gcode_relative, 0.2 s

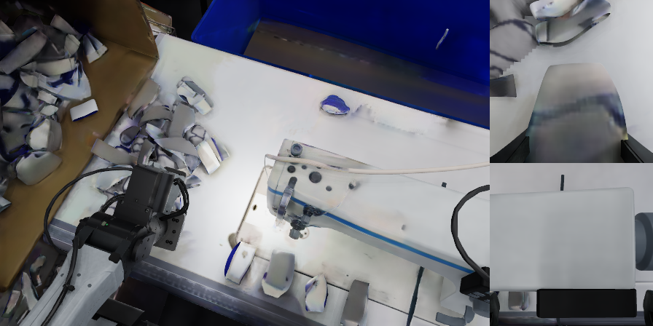R 273 -275 309, 47 0 -89, 1 -100 0, 98. L 214 256 74, 41 13 -90, 10 -99 -10, 51. Camera 46 27 812, 40 15 -90, 36 -93 0

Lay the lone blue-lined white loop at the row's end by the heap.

T1 G91 G1 X0.0 Y0.0 Z0.0 A0.0 B0.0 C0.0 S98.2
T2 G91 G1 X-11.8 Y4.2 Z-6.9 A0.0 B0.0 C-1.7 S47.2
